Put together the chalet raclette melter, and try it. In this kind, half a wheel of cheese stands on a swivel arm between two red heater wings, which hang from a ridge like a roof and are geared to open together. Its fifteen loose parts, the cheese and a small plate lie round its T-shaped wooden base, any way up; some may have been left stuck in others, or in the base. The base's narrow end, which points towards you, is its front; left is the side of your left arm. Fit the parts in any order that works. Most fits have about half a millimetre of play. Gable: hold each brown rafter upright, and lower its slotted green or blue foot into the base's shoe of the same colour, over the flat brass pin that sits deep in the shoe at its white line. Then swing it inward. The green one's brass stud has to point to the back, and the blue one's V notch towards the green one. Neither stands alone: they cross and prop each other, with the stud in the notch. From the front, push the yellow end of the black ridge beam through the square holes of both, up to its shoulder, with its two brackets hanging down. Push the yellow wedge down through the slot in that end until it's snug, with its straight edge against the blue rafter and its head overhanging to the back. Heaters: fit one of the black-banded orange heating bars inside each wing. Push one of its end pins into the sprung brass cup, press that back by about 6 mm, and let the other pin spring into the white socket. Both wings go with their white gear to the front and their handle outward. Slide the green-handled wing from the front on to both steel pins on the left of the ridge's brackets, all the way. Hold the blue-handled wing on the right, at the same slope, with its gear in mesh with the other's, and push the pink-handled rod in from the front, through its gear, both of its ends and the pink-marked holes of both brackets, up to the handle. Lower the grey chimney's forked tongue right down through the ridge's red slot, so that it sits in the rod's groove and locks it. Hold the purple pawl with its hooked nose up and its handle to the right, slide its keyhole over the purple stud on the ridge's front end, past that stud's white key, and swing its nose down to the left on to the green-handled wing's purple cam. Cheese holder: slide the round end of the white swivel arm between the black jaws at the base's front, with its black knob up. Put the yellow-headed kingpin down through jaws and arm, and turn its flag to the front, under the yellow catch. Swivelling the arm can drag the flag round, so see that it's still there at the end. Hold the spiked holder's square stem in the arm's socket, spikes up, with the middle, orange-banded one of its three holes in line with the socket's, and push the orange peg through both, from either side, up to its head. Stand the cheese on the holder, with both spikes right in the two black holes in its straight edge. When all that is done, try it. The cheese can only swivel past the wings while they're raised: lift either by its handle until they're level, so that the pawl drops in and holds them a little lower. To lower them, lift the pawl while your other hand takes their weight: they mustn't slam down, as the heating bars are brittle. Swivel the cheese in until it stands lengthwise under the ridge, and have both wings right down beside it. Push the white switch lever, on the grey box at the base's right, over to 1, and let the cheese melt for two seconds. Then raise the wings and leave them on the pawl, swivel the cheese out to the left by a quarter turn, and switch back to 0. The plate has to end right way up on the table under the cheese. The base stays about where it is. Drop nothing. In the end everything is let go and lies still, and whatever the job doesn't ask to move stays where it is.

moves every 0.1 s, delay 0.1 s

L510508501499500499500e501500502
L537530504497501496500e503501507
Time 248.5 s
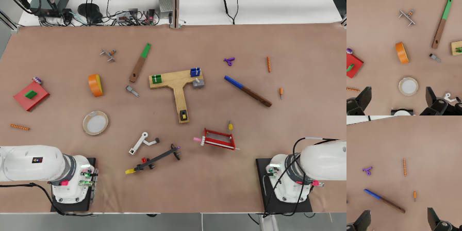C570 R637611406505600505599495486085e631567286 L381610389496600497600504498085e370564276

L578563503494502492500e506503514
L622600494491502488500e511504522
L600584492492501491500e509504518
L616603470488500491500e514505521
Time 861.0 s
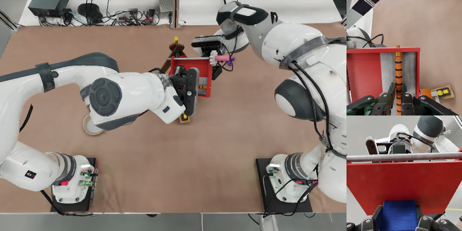C570 R512638331454478414415540535050e585593306 L508634329551571549497558419011e374566246

R496502497 L501501497498503496490
R496502497 L501501496498503497490
R496502497 L500501496498503497490
R495502497 L500501496499503497490
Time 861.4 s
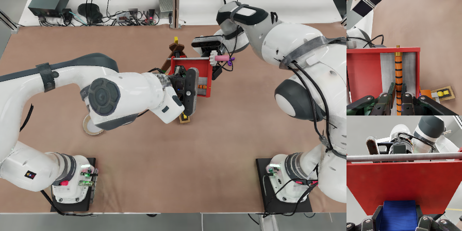C570 R512638331454478414415540535050e585593306 L508635329552570548497558419011e374566246

R496502497 L500501496499503497490
R496502497 L500501496499503497490
R496502497 L500501496499503497490
R496502497 L500501496499502498490
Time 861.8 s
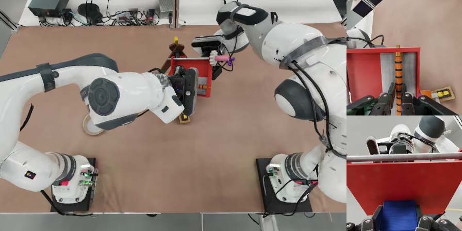C570 R512638331454478414415540535050e585593306 L508635329553570548497558419011e374566246

R496502497 L500501496499502498490
R496502497 L500501496499502498490
R496502497 L500501496499502498490
R496502496 L499501497499502498490
R497502496 L498502497499502498490
R498501496 L497502497499502498490
R499501495 L496502498499502498490
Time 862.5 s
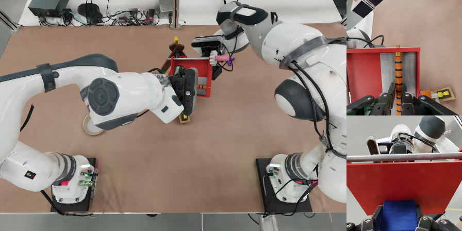C570 R512638331454478414415540535050e585593306 L509635329553570548497558419011e374566246

R500500495 L495503498499502498490
R501500495 L495503499
R502500495 L495503499
R502500496 L495503499
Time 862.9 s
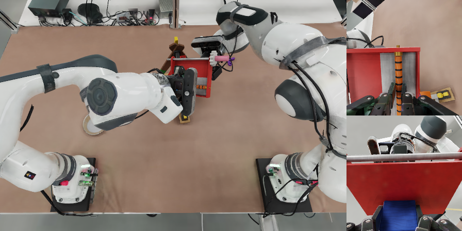C570 R512638331455478414415540534050e585592306 L508635329554569548497558419011e373565247

R501500496 L495503499
R501500496 L495503499
R501501497 L495503499
R501501497 L496502499
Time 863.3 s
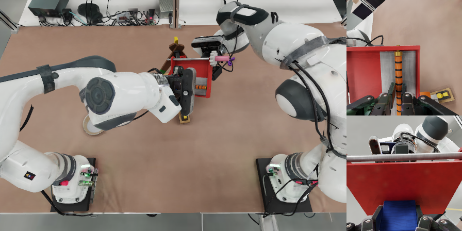C570 R512638330455478414415541534050e585592306 L508635329555569547497557418011e373565247

R501500497 L497501499
R502500497 L498500499
R503499497
R503499497
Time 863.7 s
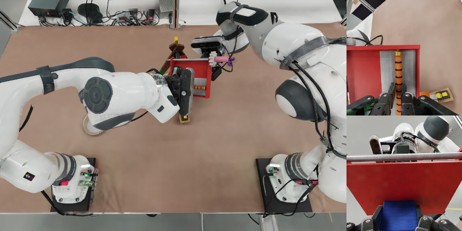C570 R512638330454479414416541535050e585592305 L508636329556569546497557418011e373565247

R503499498
R503499498
R503499498
R503499498
R503499498
R503499498
R503499498
R502499498 L498499501
R502499499 L498499501
